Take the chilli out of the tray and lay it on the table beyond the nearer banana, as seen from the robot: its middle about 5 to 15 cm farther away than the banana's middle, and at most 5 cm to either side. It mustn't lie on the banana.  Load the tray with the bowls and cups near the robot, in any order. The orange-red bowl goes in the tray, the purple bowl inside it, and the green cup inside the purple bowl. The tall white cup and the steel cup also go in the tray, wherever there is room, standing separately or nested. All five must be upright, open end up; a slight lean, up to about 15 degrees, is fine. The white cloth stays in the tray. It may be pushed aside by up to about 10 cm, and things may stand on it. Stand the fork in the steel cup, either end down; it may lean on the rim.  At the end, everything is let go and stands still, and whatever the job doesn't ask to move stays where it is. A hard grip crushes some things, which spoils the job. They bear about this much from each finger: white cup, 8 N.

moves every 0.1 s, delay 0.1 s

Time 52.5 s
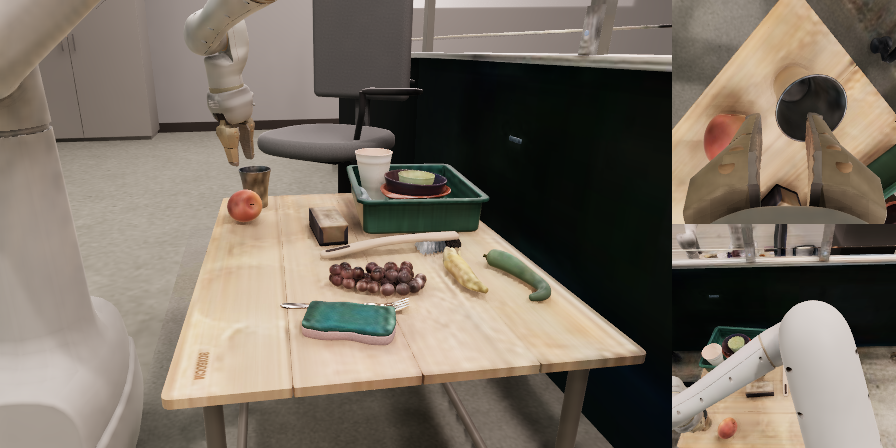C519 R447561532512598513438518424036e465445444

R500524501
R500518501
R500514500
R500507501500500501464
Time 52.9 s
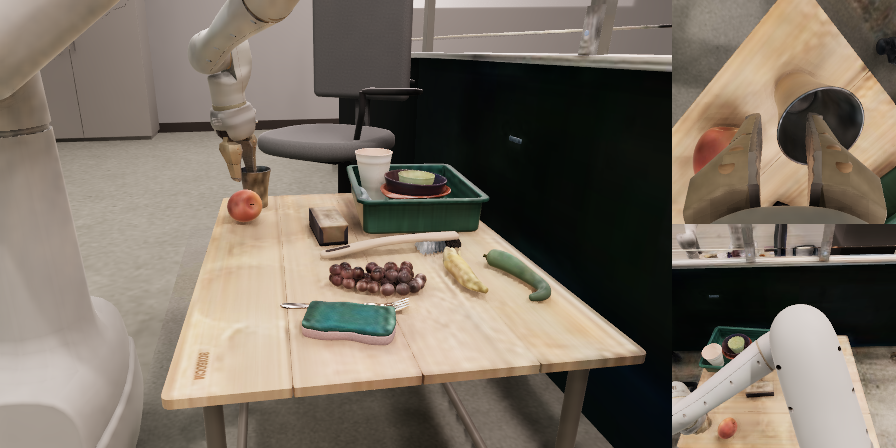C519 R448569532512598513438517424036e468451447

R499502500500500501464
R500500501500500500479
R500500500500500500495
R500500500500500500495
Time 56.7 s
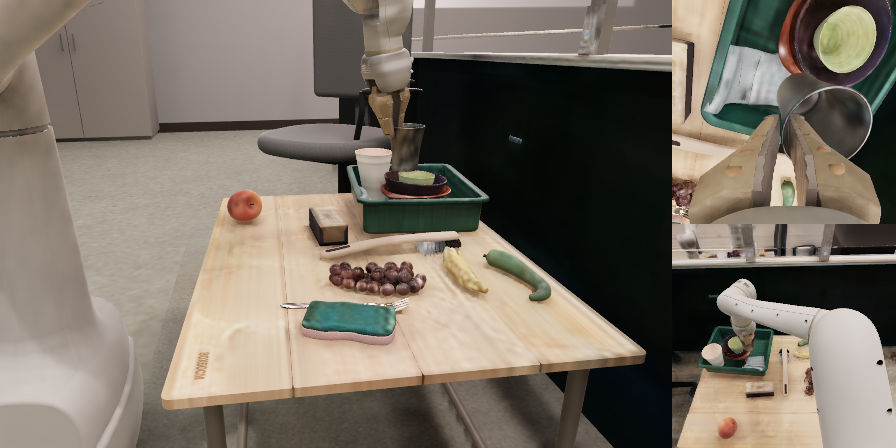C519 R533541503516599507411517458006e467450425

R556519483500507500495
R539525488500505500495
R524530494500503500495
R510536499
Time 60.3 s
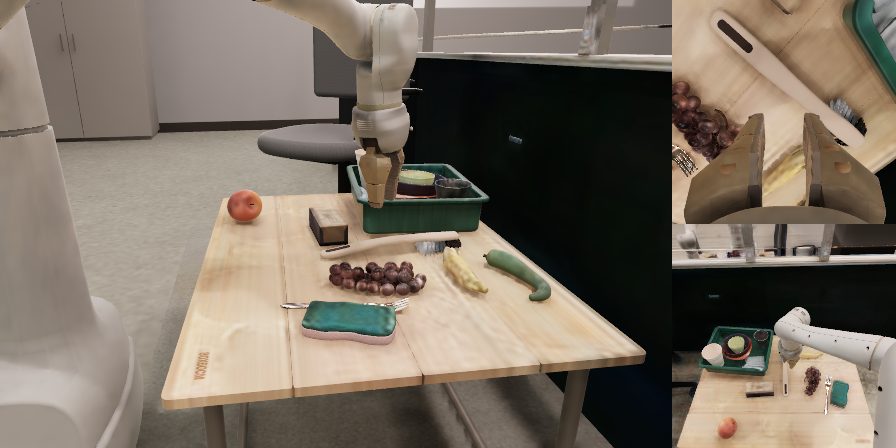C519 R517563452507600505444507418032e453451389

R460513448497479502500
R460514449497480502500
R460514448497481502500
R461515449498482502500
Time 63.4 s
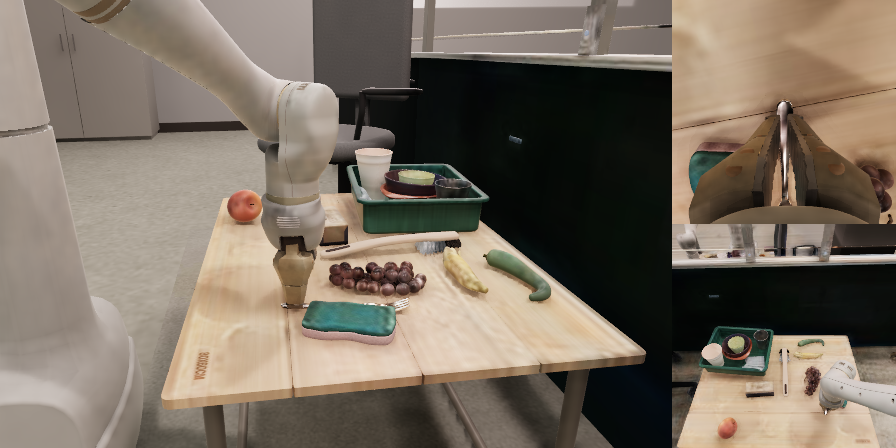C519 R485588412501600499492499400004e434453364

R499502500
R499502500
R500502500
R500502500
R499502500
R499502500
R499502500
R500502500
R500502500
R499502500
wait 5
R493502501
R486502502
R474502504
R465501504
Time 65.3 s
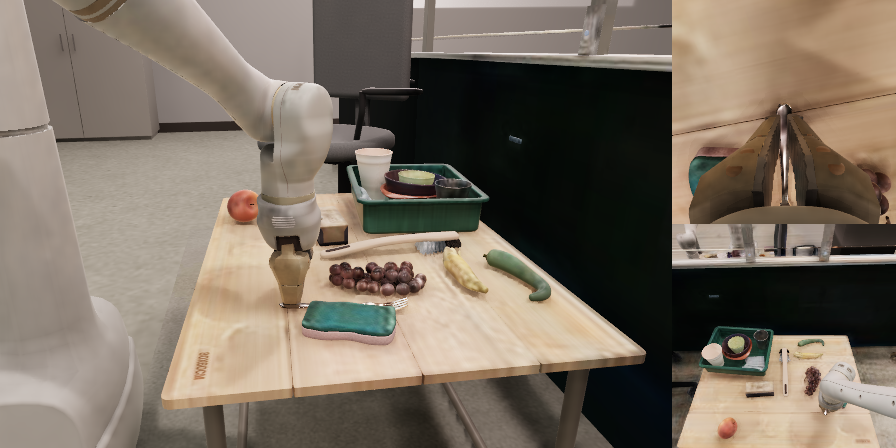C519 R482588413502600499491499400004e433453364

R462501503
R500500500
R500500500500500500500
R502498503
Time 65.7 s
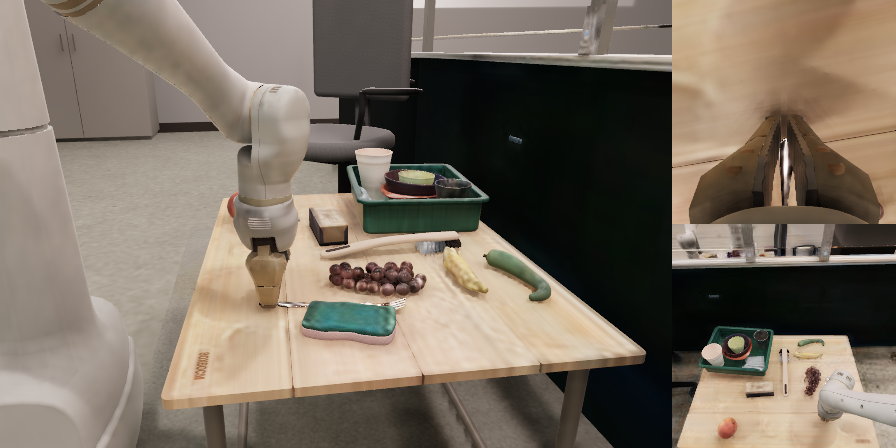C519 R476588413501600499491499400004e431452363

R494499500
hold
hold
hold
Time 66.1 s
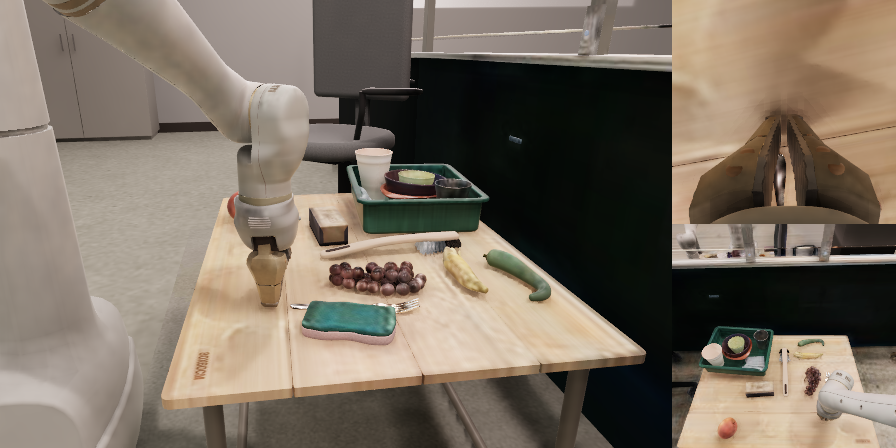C519 R476588414502600500491500400004e430451363

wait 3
R500487500
R500474500
R512469498500500501509
R523470497500500503509
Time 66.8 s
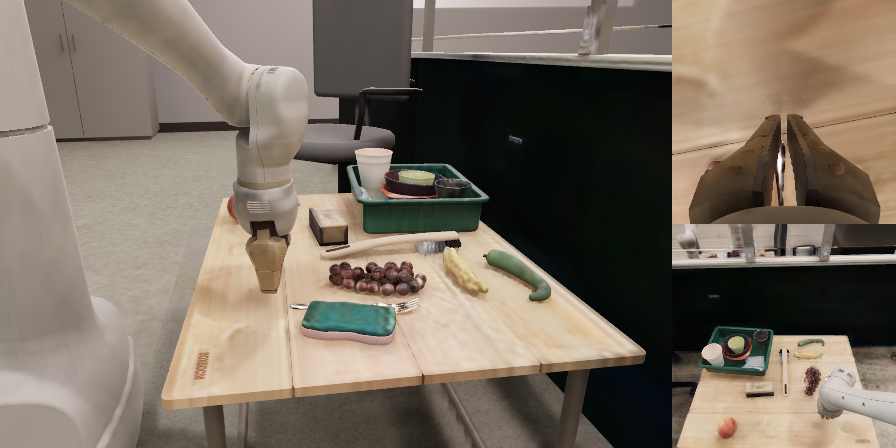C519 R476582414501600500491500400005e428448364

R546476495500500504518
R560483494500499505514
R566493494501500506520
R566500494501501506514
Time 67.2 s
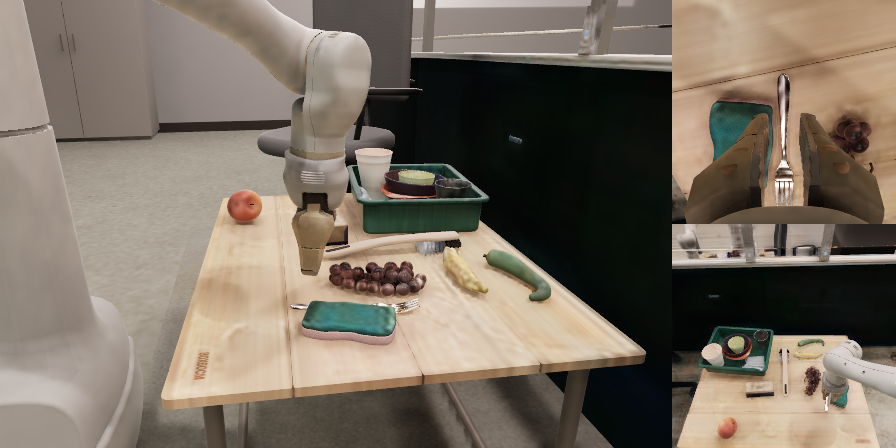C519 R498572410492600500492499400031e437450370

R565505494500501506510
R565506494500500506505
R554507495501500504500
R543508496500500502500
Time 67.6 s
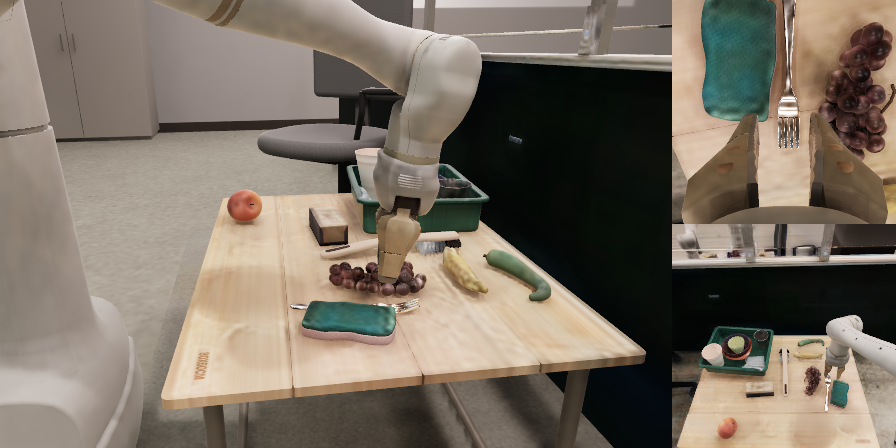C519 R523574407484599501493500400041e452461378

R522505497
R507502502
hold
hold
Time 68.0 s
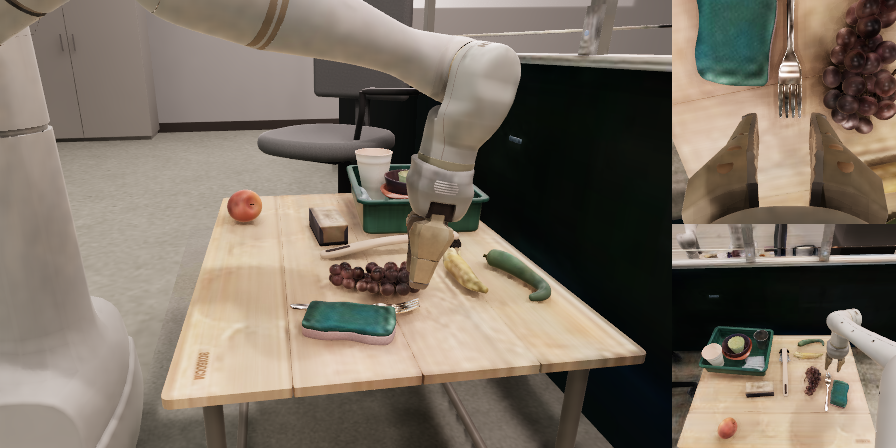C519 R529575407484599500493499400041e458466383

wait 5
R498512500
R496524501
R494528501
R494525501501500501500
R496518500
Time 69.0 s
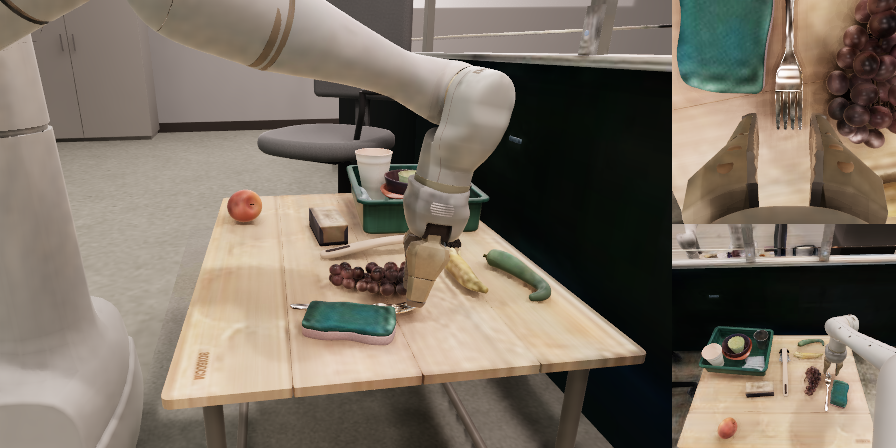C519 R527583407483599500493499400041e459469383

R497514499
R500506498e502499502
R500502499e501497502
R499500499499500500460
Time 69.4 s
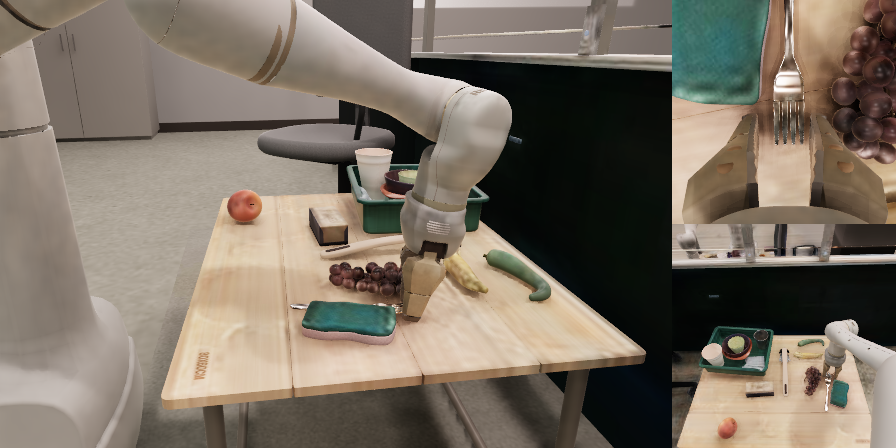C519 R527588407483598502492500400041e460472383

R499500500499500500460
R500500500500500500474
R500500500500500500476
R500500500500500500476
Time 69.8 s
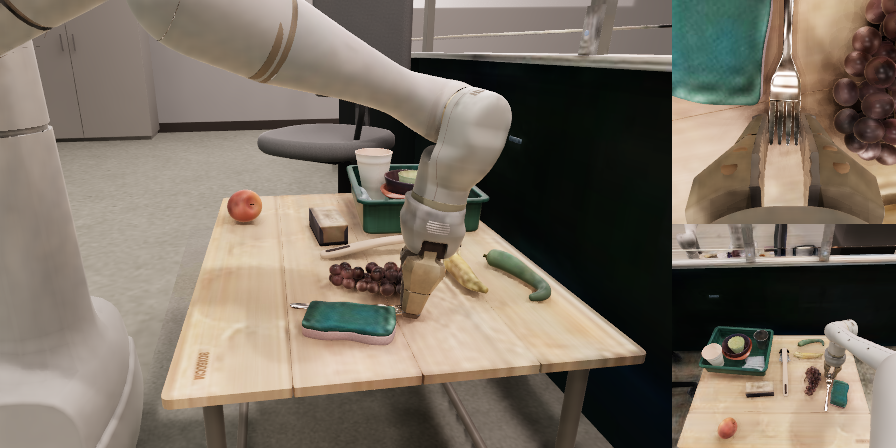C519 R527588407483598501493500400025e460470383

R500500500500500500476
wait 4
R501487504
R503474508
R506462512
R506459514
R504474509
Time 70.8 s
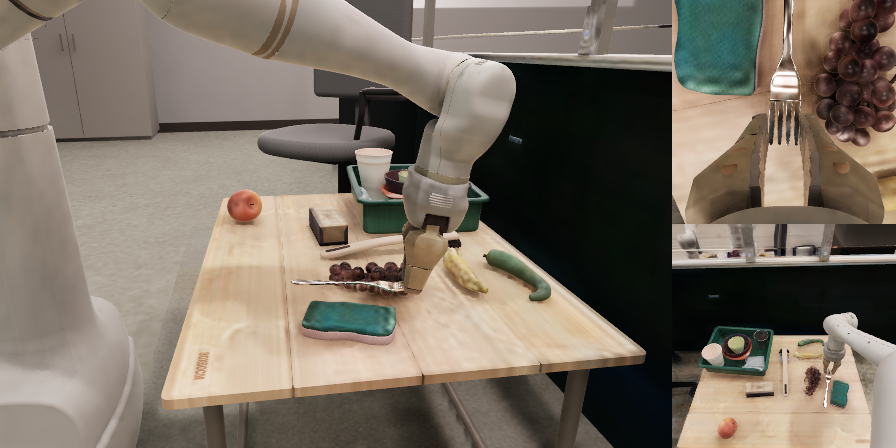C519 R527577410482598501493499400025e459467384

R503491504
hold
hold
R506489514500499496490
R512480527501498492490
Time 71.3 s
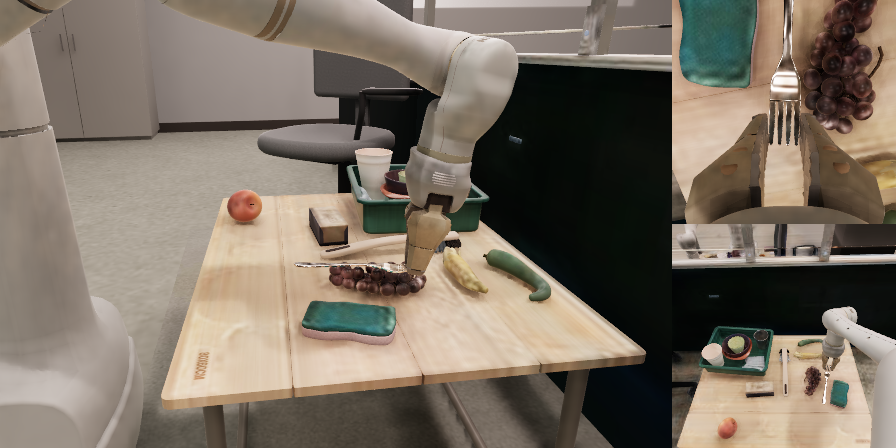C519 R529572412483599501493499400025e458463386

R518469542502496487490
R521465547503495483490
R522462552503494480490
R521463551503494479490
